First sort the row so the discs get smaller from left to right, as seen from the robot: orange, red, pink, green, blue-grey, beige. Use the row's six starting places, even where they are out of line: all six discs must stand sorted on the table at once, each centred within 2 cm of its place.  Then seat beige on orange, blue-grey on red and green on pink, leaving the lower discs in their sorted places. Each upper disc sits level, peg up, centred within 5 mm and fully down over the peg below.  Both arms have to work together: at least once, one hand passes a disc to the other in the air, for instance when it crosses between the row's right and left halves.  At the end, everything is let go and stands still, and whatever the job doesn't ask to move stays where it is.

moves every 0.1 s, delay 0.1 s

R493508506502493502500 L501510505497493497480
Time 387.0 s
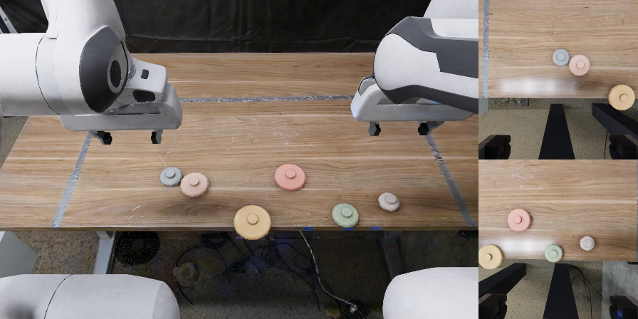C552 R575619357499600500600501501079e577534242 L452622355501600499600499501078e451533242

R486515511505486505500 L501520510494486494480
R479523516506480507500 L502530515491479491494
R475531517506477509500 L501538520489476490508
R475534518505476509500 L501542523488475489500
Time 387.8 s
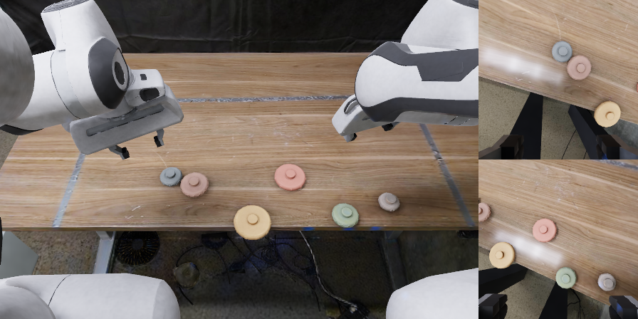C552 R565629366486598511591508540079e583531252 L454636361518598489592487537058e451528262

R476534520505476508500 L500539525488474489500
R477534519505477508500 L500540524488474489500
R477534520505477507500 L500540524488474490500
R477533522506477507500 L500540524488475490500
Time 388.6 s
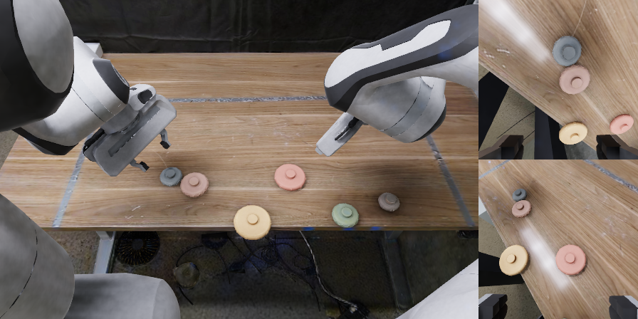C552 R549645376460591512555513582079e583527279 L456657373547587486557483580058e449530295

R479534527507477504500 L499541524488475490500
R479534526507477504500 L499541524488475490500
R478534526506476505500 L500541524488475490500
R484526520504483503500 L500531518490482492500
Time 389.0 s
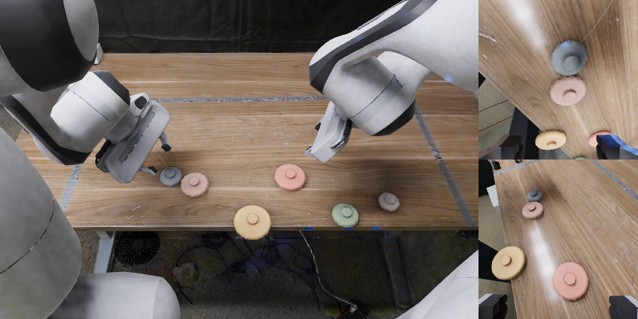C552 R543652381453588510536508593079e576528291 L456665378557582490537486592058e448534307

R486524520503484503500 L500529517491484492500
R486522517503486504500 L502525516492484492500
R484520515503486505500 L502523516492484492500
R489517512502490504500 L502518512493488494500
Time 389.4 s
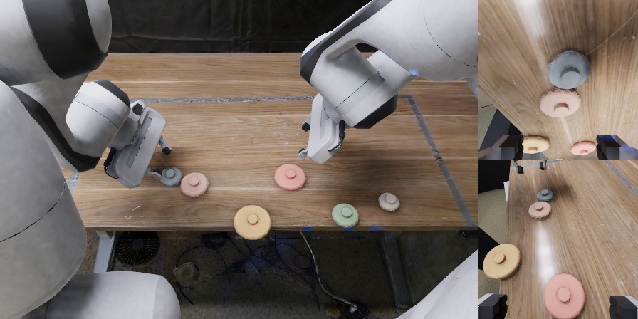C552 R539657385449586506519505598079e568531300 L456673382563577494520491598058e447539316

R491517511502491503500 L503517511494490494500
R492515510502492503500 L503515511495490495500
R492514510502492503500 L504515510495491495500
R492514509501493503500 L503515509495491495500
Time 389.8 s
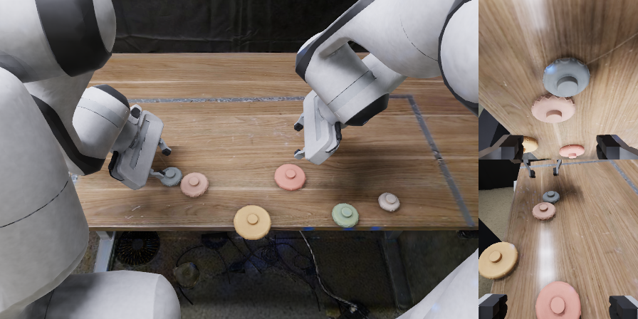C552 R536660387446584503509502600079e564533304 L455677384566575497511495599058e446542320

R493514509501494503500 L503515509495491495500
R493514509501494503500 L503515509495491495500
R494515509501494503500 L503514509496492495500
R495513508500496503500 L503512507497494495500
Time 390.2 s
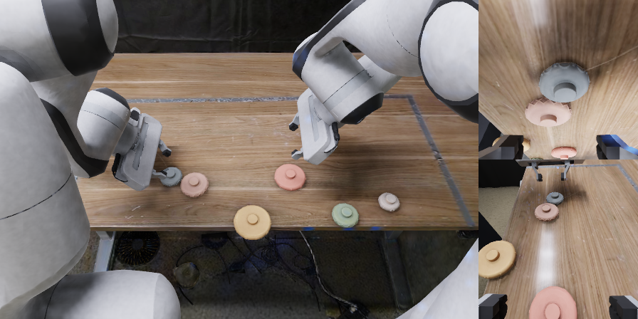C552 R534662389444583501502500600079e562535307 L456679385568573499504498600058e445543323

R497511506500498502500 L503509506497496496500
R498509505 L503507505498497496500
R499507504 L503506505498497497500
R499506503 L503505504498497497500
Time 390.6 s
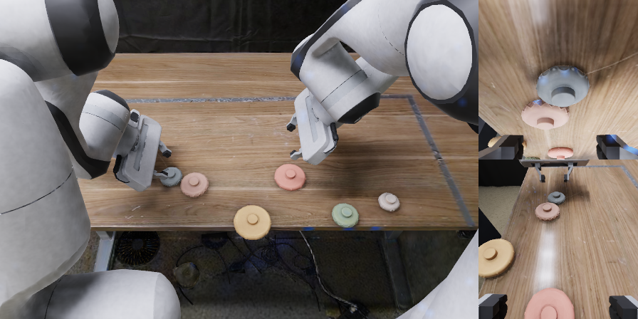C552 R533663390444583500500500600079e561536309 L456680386569572500502499600058e445545324

R499506503 L503505504498497497500
R500506503 L503505503498498498500
R500505503 L501505502
R500503502 L501503502
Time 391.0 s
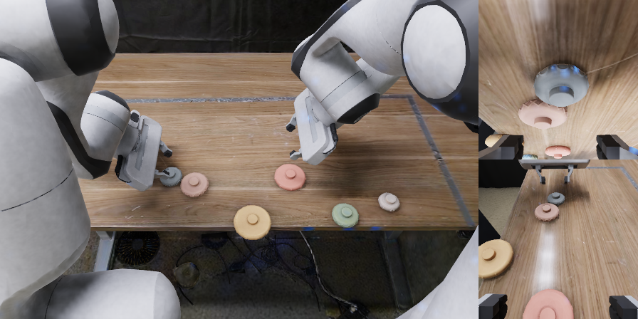C552 R533664390443582500500500600079e560536310 L456681387570571500500500600058e444545325

hold
hold
R499498499 L500498500
R500498499 L500498499
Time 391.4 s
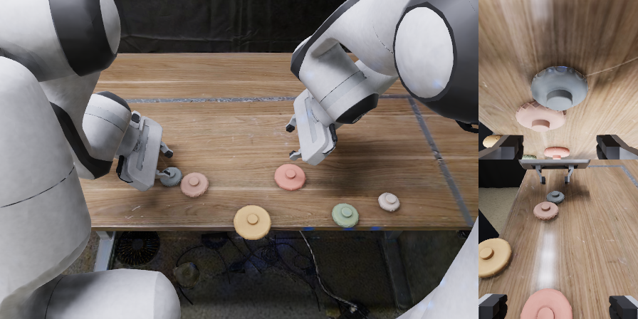C552 R533665391443582500500500600079e560537311 L456682387571571500499501600058e444546327

R500498499 L500498499
R500498499 L500498499
R500498499 L500498499
R500498499 L500498499
R500498499 L500498499
R500498499 L500498498
R500498499 L500498499
R500498499 L500498498
R500498499 L500498498
R500498499 L500498498
R500498499 L500498498
R500498499 L500499498
R500498499 L500499498
R500498499 L500500498
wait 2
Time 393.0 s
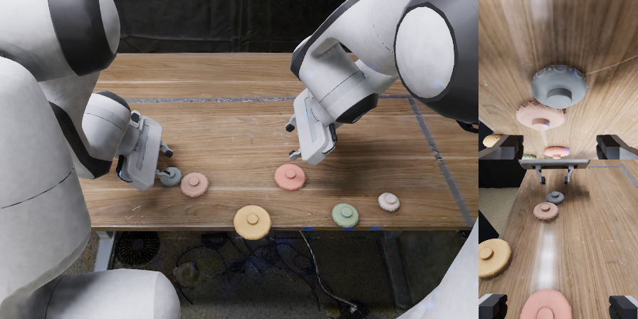C552 R533665391443582500500500600079e560537311 L457682387571571500499501600058e444546326

hold
R501500498
R501501498 L500507500
R501501498 L501513501
L502518501
L502518502
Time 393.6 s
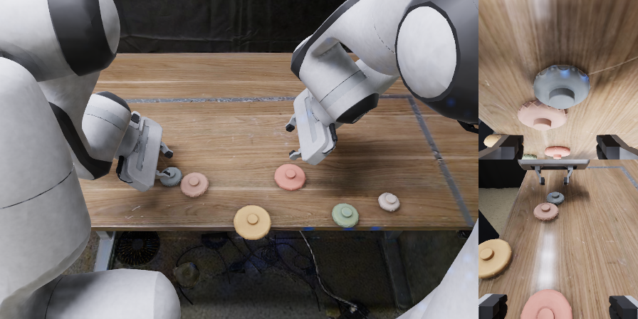C552 R533665391443582500500500600079e560537310 L457682386571571500499501600058e444546326

L502521502
L502522503
L502523504
L502522505
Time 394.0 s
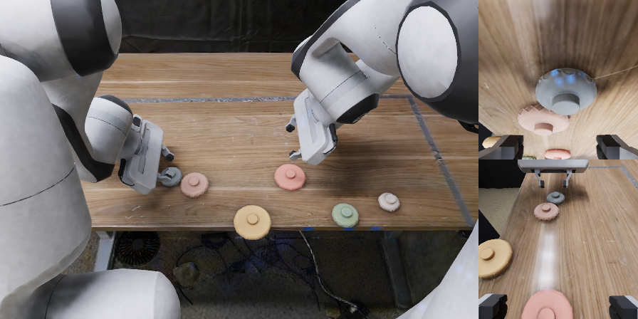C552 R533665390443582500500500600079e560537310 L457685385571571500498502600058e444547328

L501522506
L501522507
L500520508503502500500
L500518509503502500500
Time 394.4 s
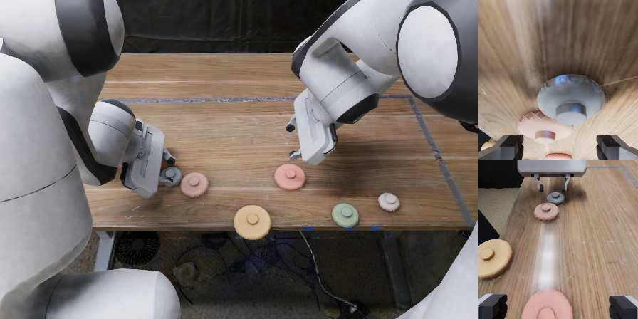C552 R533665390443582500500500600079e560537310 L458687385571571500498503600058e444549329

L500516509
L499514509
L499513509
L499513508
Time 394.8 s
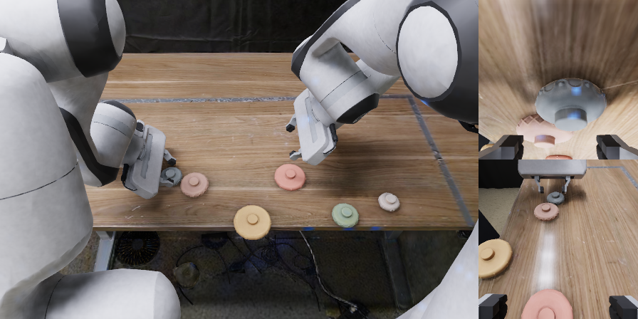C552 R533665390443582500500500600079e560537310 L458688385571571500498502600058e444549330

L499512507
L500510505
L500506503
hold
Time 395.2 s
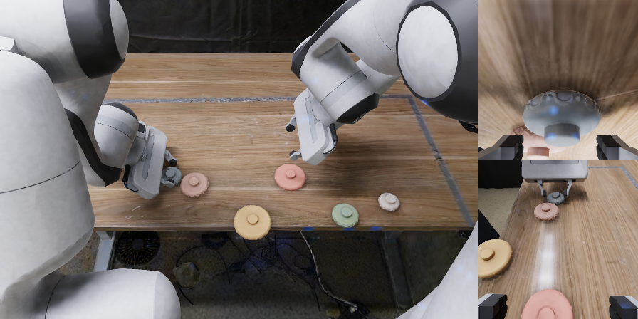C552 R533665390443582500500500600079e560537310 L458692387571571500500500600058e444552332

L499497500
L499496500
L499496500
L499496500
L500497499
L500497499
L500497499
L500497499
L500497499
L500497499
L500498498
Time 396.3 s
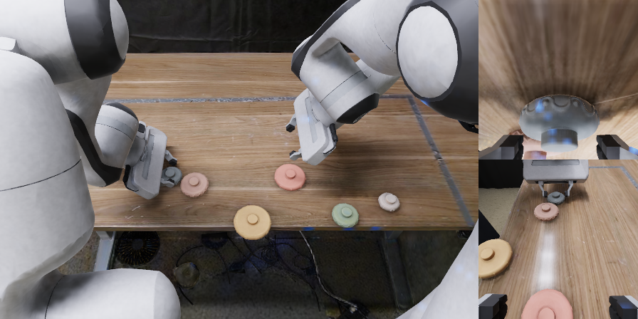C552 R533665390443582500500500600079e560537310 L458691388571571500500500600058e444552333

L501498498
L501499497
L501500497
L501500497
L501500497
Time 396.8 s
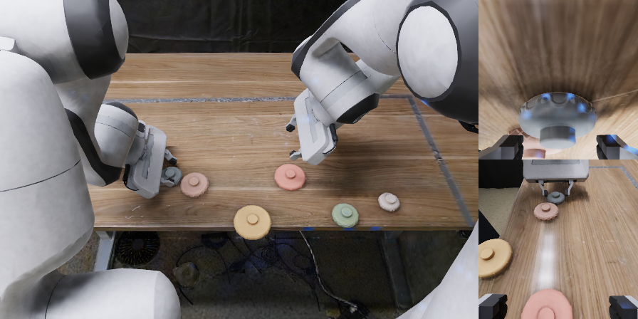C552 R533665391443582500500500600079e560537310 L458691388571571501500500600058e444552333

L500499498
hold
hold
hold
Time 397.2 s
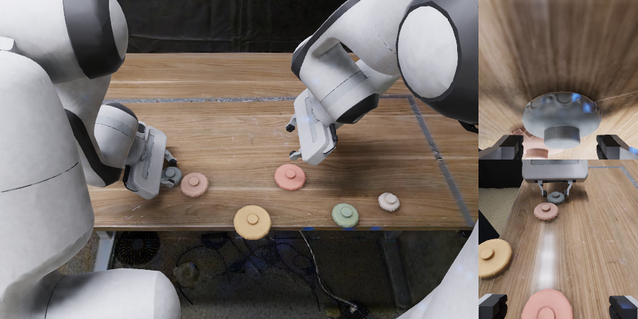C552 R533665390443582500500500600079e560537310 L458691387571571500500500600058e444552332

L500500500499500500460
L500501500499500500460
L500501500499500500460
L500501500499500500475
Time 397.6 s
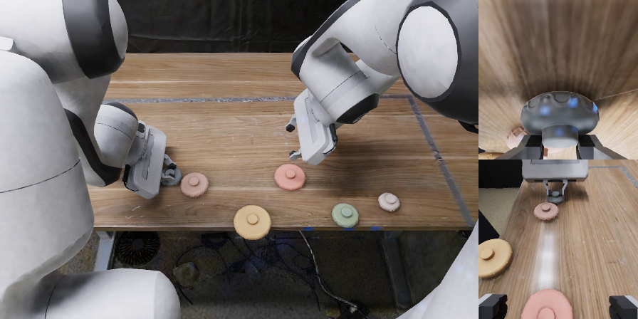C552 R533665390443582500500500600079e560537310 L458691387571571501500500600025e444552332

L500501500499500500475
L500501500499500500475
L500491500
L500482500
L502465500
L504450499
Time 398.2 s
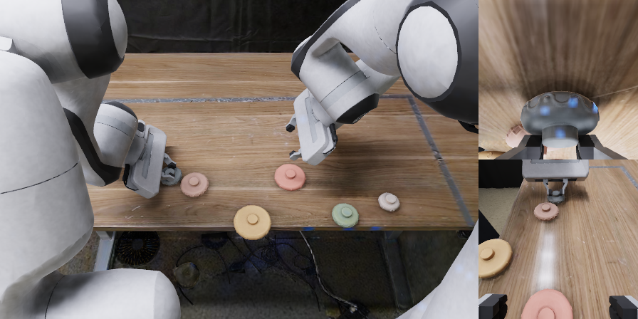C552 R533665390443582500500500600079e560537310 L458689388571571501499500600025e444550330

L520446499
L536448498
L548462497
L554477496
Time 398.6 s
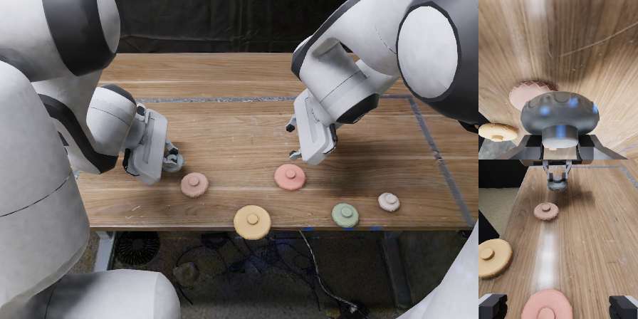C552 R533665390443582500500500600079e560537310 L463676389572570502498499600025e446543323

L550489497
L548496500
L547498502
L544497504
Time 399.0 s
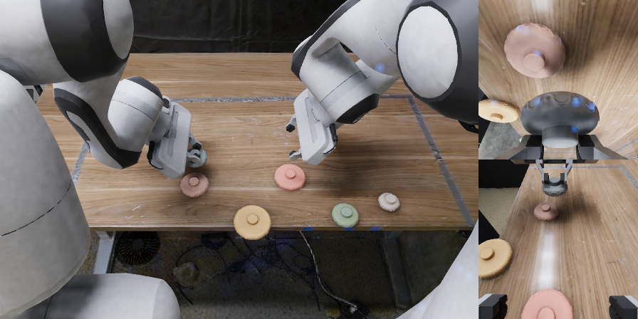C552 R533665390443582500500500600079e560537310 L480671388571570499501501600025e452540318

L545495505
L547494506
L545493507
L547492508
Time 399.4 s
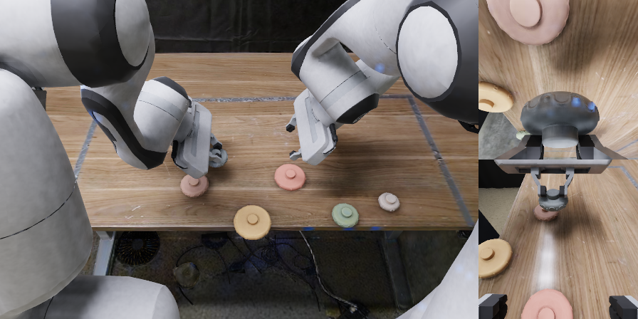C552 R533665390443582500500500600079e560537310 L493670387571571498501501600025e456540318

L547492509
L545492510
L533494509
L528496509
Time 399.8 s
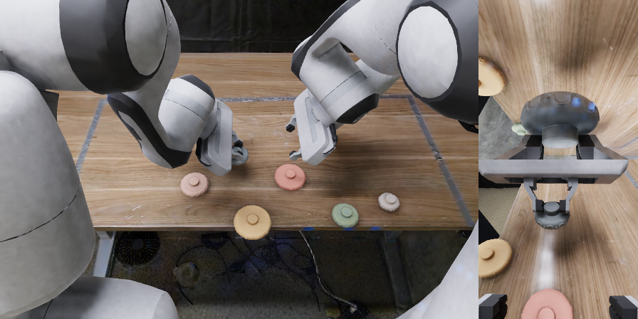C552 R533665390443582500500500600079e560537310 L505668388571571498501501600025e459540317

L524497509
L523498509
L522499509
L521500508
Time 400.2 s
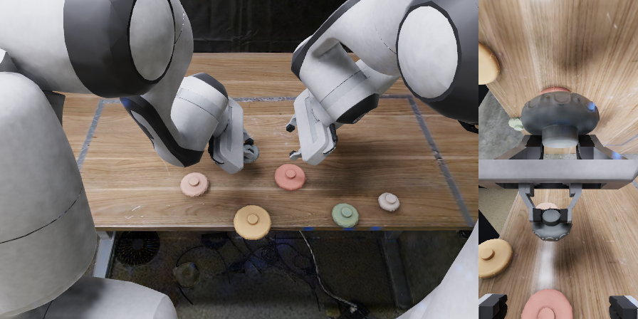C552 R533665390443582500500500600079e560537310 L511667388571571499501501600025e461540317

L519501508
L517501508
L516502509
L516502509
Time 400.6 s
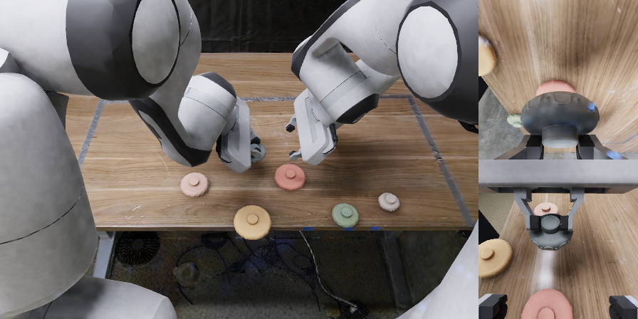C552 R533665390443582500500500600079e560537310 L515666388571571499501501600025e463540316

L515503509
L513504508
L510504508
L508505508
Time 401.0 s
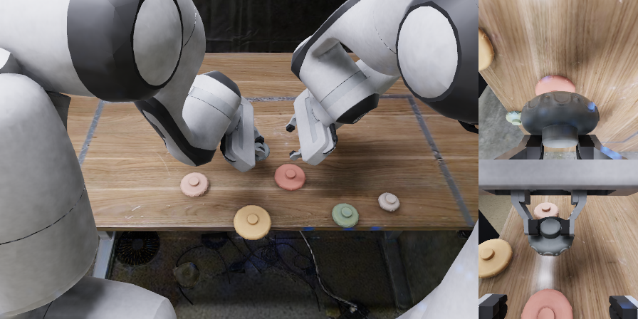C552 R533665390443582500500500600079e560537310 L517665388571571499501500600025e463540316

L507505508
L507505508
L507505507
L506505506
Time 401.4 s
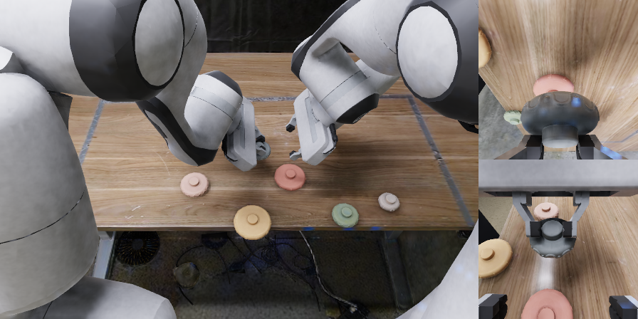C552 R533665390443582500500500600079e560537310 L518665389571571500500500600025e464540317

L503504504
L501502502
hold
L499498499
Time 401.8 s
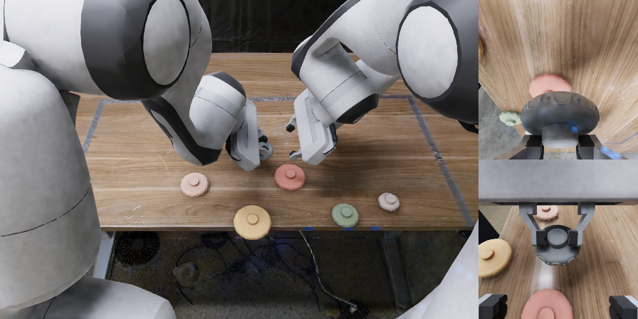C552 R533665390443582500500500600079e560537310 L519667391571571500499501600025e464541319

L498497499
L498497499
L498497499
L498497499
L498497499
L498497499
L499497499
L499497499
L498498499
L498498498
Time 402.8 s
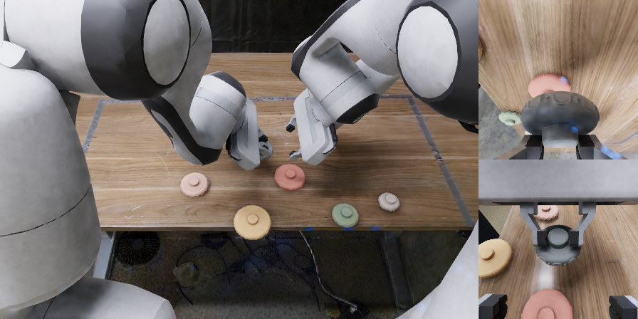C552 R533665390443582500500500600079e560537310 L519667391571571500499501600025e464541319

L498499498
L498500497
L499501497
L499501497
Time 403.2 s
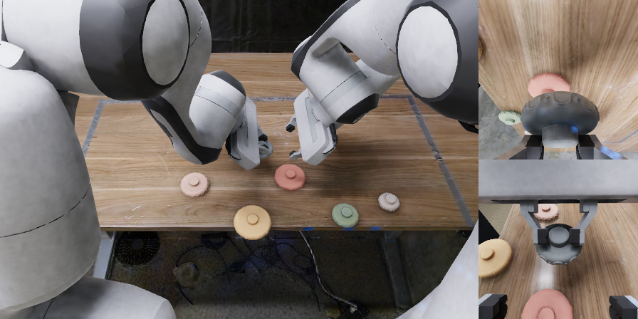C552 R533665390443582500500500600079e560537310 L519666391571571500499500600025e464541318

hold
hold
hold
hold
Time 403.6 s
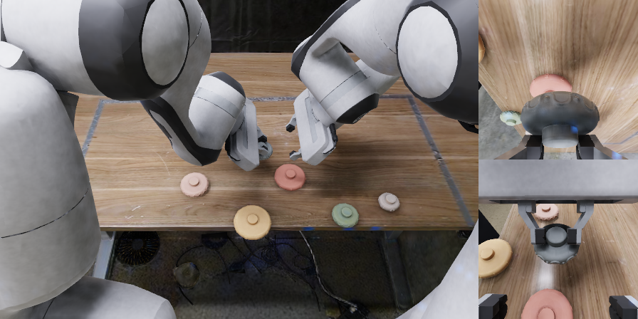C552 R533665390443582500500500600079e560537310 L519666390571571500499501600025e464541318

hold
R486505499
R474509498
R466513498
R471513500
R475514502
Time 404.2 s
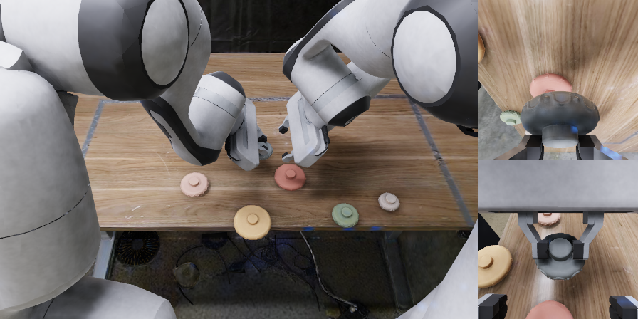C552 R527665389442582500499500600079e558537310 L519666390571571500499501600025e464541318

R479513505
R481512507
R482511508
R484510508
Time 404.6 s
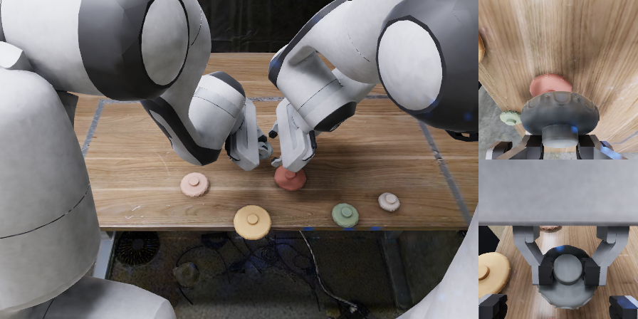C552 R522668388443582499499500600079e556538311 L519666390571571500499501600025e464541318

R486509508
R486509507
R486509507
R486509507
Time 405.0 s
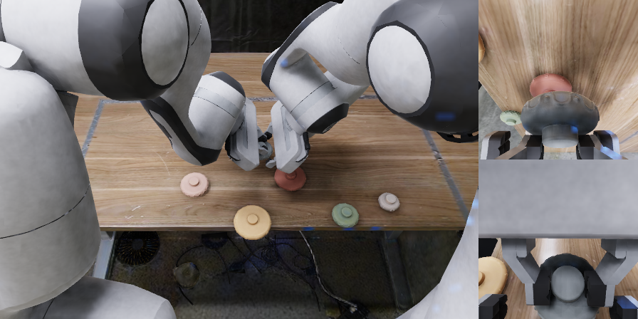C552 R519669388443582499499500600079e554539312 L519666390571571500499501600025e464541318

R487508507
R490507507
R492506507
R494506507
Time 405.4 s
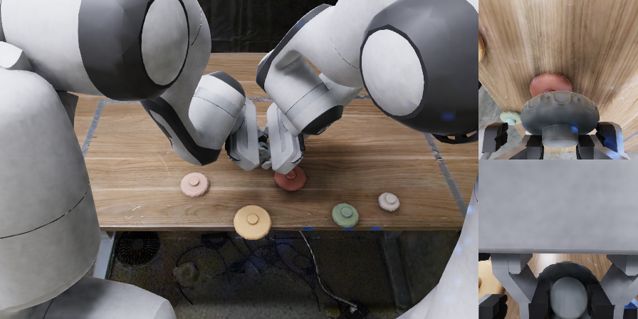C552 R516670388443582499499500600079e552540312 L519666390571571500499501600025e464541318

R495505507
R496505506
R498504505
R499503503
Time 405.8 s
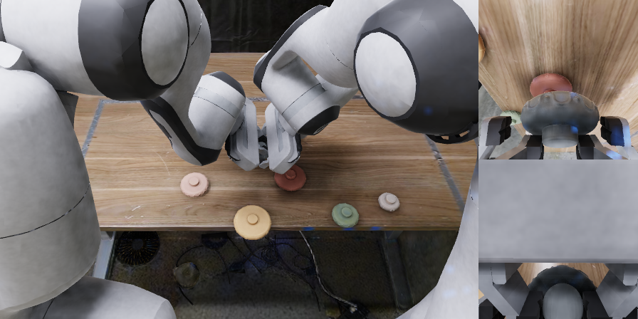C552 R515671389443582500500500600079e552541313 L519666390571571500499501600025e464541318

hold
hold
R502498500
R501497499
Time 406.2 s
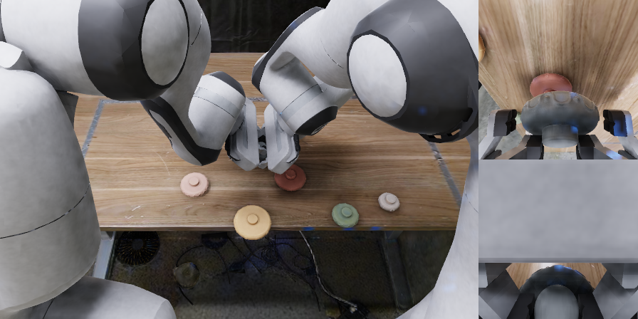C552 R515672390443582500500500600079e551542314 L519666390571571500499501600025e464541318

R501497499
R500497498
R500497498
R500497498
R500497498
R500497499
R500497499
R500497499
R500497499
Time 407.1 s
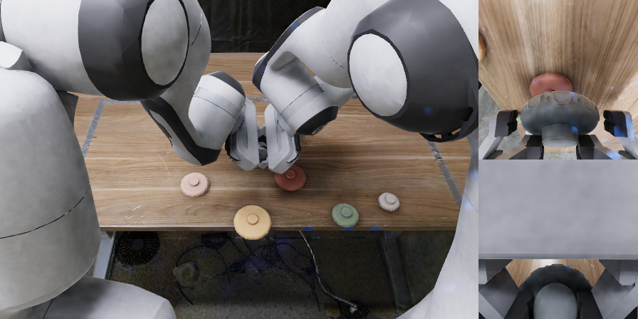C552 R515672390443582500500500600079e551542314 L519666390571571500499501600025e464541318

R501498498
R501498498
R501499498
R501500498
R501500497
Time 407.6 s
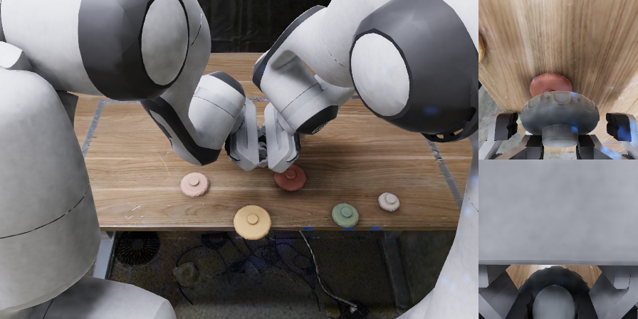C552 R515671390443582500500500600079e551541314 L519666390571571500500501600025e464541318

R501501497
R501500498
hold
R500499500500499500460
R500500500500499500460
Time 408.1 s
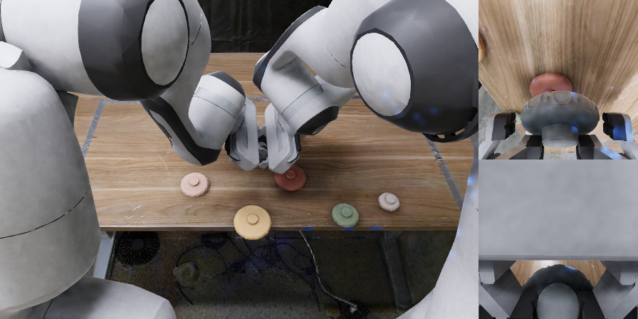C552 R515671390443582500500500600071e551541314 L519666390571571500500501600025e464541318

R500500500500499500460
R500500500500499500460
R500500500500499500460
R500500500500499500460
